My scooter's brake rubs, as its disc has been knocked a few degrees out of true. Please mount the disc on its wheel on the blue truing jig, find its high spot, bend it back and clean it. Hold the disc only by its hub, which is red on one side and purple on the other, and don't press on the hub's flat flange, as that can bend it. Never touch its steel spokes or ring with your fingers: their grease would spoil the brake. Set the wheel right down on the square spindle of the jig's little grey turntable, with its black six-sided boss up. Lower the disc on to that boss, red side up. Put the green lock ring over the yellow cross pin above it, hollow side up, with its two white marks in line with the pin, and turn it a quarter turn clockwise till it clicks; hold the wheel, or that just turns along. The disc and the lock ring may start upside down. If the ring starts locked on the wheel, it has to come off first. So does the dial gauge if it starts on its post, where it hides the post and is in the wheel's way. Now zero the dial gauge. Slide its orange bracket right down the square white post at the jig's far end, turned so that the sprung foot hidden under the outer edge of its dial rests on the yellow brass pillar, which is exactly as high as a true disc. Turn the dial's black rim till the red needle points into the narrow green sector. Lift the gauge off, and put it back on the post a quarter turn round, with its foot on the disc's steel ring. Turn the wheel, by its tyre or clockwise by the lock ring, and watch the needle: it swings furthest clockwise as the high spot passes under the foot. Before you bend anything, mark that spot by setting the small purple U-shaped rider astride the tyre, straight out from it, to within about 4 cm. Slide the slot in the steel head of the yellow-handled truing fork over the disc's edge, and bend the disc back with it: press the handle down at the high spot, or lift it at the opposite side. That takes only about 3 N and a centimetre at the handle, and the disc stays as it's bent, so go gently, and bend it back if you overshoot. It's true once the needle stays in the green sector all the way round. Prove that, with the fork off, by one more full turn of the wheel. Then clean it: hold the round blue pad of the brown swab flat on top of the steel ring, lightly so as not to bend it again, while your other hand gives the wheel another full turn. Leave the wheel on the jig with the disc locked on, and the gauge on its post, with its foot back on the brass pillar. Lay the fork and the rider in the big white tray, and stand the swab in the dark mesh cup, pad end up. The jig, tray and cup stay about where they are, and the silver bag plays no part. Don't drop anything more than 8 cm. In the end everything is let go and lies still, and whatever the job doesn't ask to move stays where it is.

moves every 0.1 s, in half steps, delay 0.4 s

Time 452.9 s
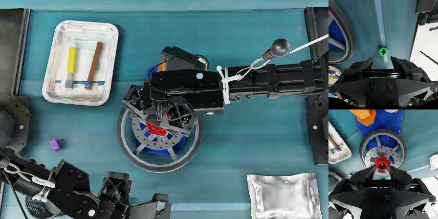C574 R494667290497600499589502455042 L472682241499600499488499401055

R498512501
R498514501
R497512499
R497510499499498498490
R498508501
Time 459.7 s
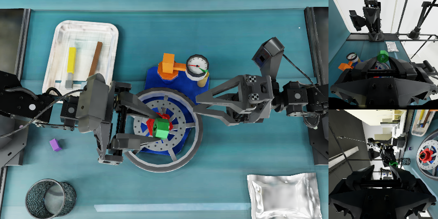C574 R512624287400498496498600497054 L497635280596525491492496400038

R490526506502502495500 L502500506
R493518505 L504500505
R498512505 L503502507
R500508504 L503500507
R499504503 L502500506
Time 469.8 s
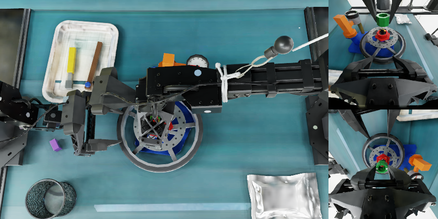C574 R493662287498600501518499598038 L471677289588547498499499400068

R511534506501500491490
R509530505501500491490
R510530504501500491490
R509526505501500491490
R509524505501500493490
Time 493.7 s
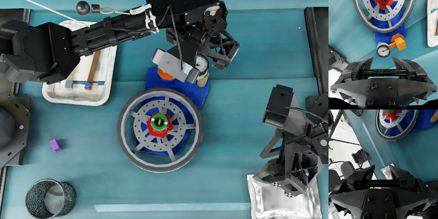C574 R544649260455588483545539580051 L517655324501600502412500548068

L461488516501388497476
L459488517501388497476
L460488514499388498487
L462488513499388498500
L465494514500398500500
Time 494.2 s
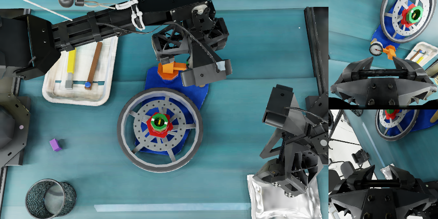C574 R544649260455588483545539580051 L510653323498600501406498465063

L467502514500408500500
L478516509500442500500
L489526509499474498500
L494522507499490498500
L495512509500494500500
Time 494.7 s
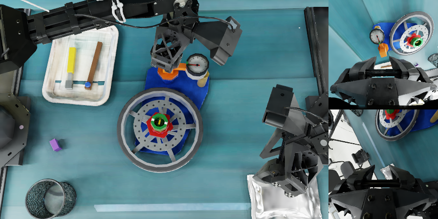C574 R544649260455588483545539580051 L504651325498600500465499406045

L495502509
L495500509
L495500509
L497502510
L497502508
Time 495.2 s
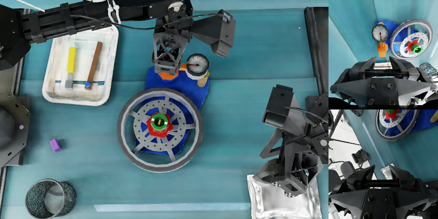C574 R544649260455588483545539580051 L503654325498600499482499402045

L498500505
hold
hold
hold
hold
L499518498
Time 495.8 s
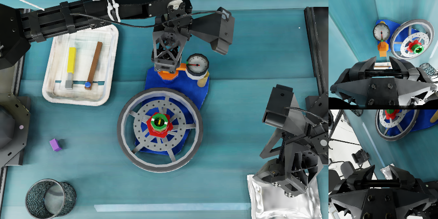C574 R544649260455588483545539580051 L502655326498600499483499401045

L499534498501500497500
L499530498
L500528500
L500526500
L500526500
L501518502
L501518502
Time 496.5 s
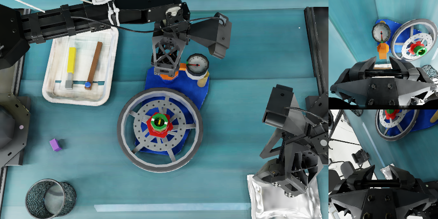C574 R544649260455588483545539580051 L502659326499600499484499401045

L500520500
L500522500
L498524501
L498526501
L499522498
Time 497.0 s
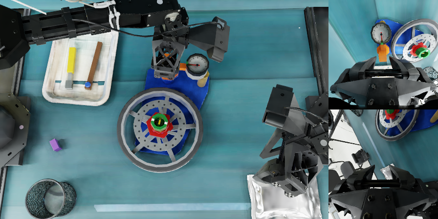C574 R544649260455588483545539580051 L502663326500600500484500401045

L500518500
L500514500
L499514498
L498514501
L498514501
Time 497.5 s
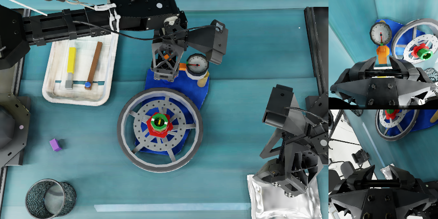C574 R544649260455588483545539580051 L502665326500600500484500401045

L500514500
L498514501
L499508498
L500506500
hold
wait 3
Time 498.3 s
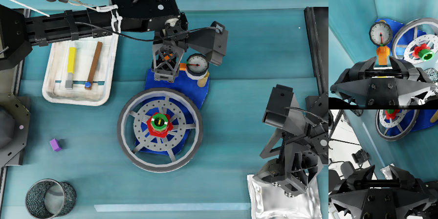C574 R544649260455588483545539580051 L502666326499600500484499401045

L499500498500500500460
L500500500500500500460
L500498500500500500469
L501498497500500500474
L502498499500500500474
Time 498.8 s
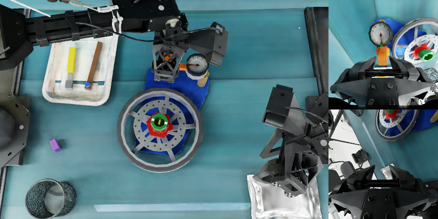C574 R544649260455588483545539580051 L502667326499600499484499401038

L500498500499500498474
L507462501
L510428504502500495490
L508414503502512495490
L505412502501522493490
L497440499500562496490
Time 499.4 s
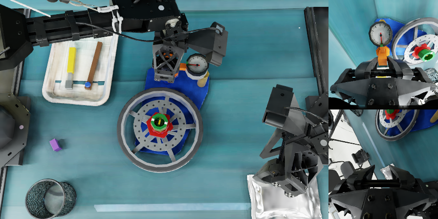C574 R544649260455588483545539580051 L502666326499600499484499401026

L492464497500596496490
L495472498501610493490
L497472497501612493490
L499470498503614490490
L498472501503614492490
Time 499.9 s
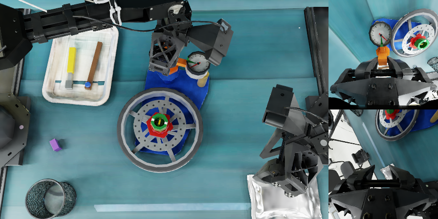C574 R544649260455588483545539580051 L502658326497600499458498409026

L498478501503606492490
L498482501503598492490
L498496501501560493490
L500506500501526493490
L500498500501508493490
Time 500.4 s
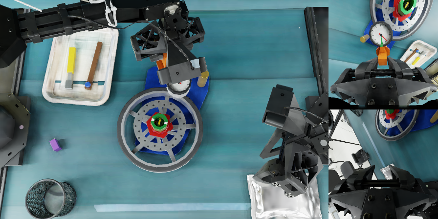C574 R544649260455588483545539580051 L500658326498600501402499479026

L499488498500504496490
L497482499
L497480499
L497480499
L497480499
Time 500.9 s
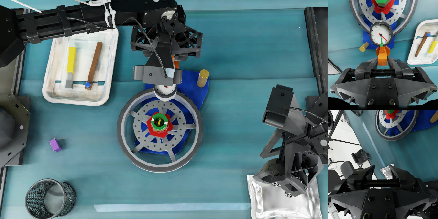C574 R544649260455588483545539580051 L500661326501600502401500515026

L497484499
L499486498
L499494498
hold
hold
hold
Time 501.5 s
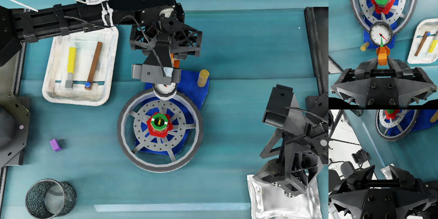C574 R544649260455588483545539580051 L500659326502600502401502515026

L500502500502504499490
L500506500503508501490
L502508499503506501490
L502512499
L502516499500502504490
L502518499
L502522499
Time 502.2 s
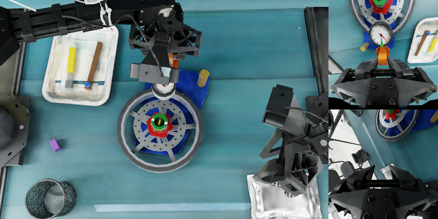C574 R544649260455588483545539580051 L499659326502600502402502518026

L504526498
L504526498
L501526497499500507490
L501524497499500507490
L501524497499500507490
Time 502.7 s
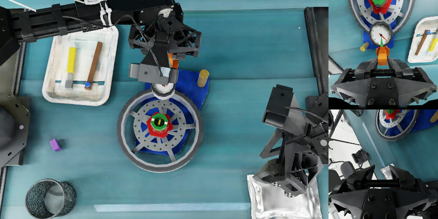C574 R544649260455588483545539580051 L499659326502600503402502518026

L504522498
L504522500
L504512500
L502508499
L502504499
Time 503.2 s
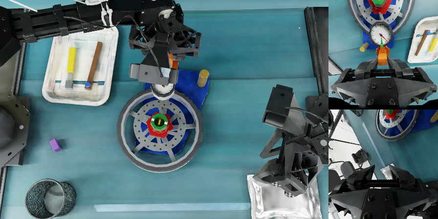C574 R544649260455588483545539580051 L499660326501600502402501518026

hold
hold
hold
hold
L500508500
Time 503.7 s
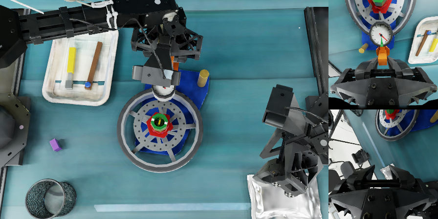C574 R544649260455588483545539580051 L499663326499600502402499519026

L500512500
L501516502499500503490
L498520501
L498524501
L500518500499500503490
L496516502
L498510501
hold
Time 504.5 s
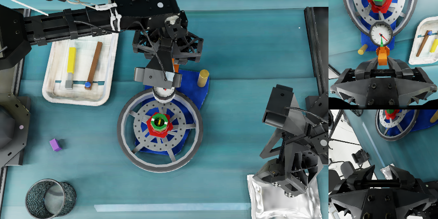C574 R544649260455588483545539580051 L500665326498600502402498519026

hold
hold
hold
L498504501
hold
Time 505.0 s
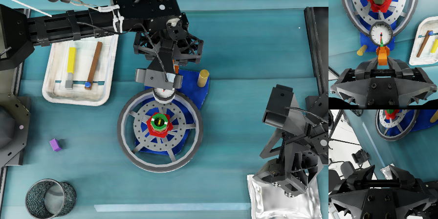C574 R544649260455588483545539580051 L500667326497600501402497519026

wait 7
R495502545512494513500 L498502501500500500519
R490506591521488526500 L498502501500500500519
R485508627532490530500 L503466501501500497516
R486508635536494530500 L508426503
R487510631541496526500 L506408498502484495500
R489512630545496525500 L503408492502468495500
R489512630550496521500 L495440478503432497500
R489510630551496520500 L487464464504404498500
R496510584532500510500 L493474456505392496500
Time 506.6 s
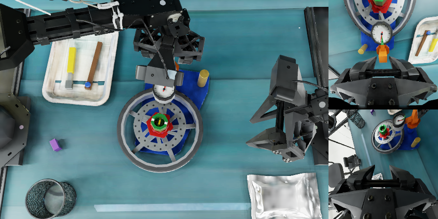C574 R541650280440580495530528591051 L500662326496600501402496517044

R501508539510504504500 L495478452505392496500
R502508504 L499474455506390493500
R503510501 L498472458506390493500
R503508501 L498474458506390493500
R503508503 L498476458506390493500
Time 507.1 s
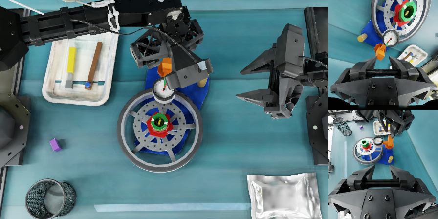C574 R539651305429568518524500597051 L499657322493600500413494451044

R501506502 L499474455505390491500
R501504502 L497474456505390491500
L498474458506390493500
L498476460506388493500
L498476460506388493506
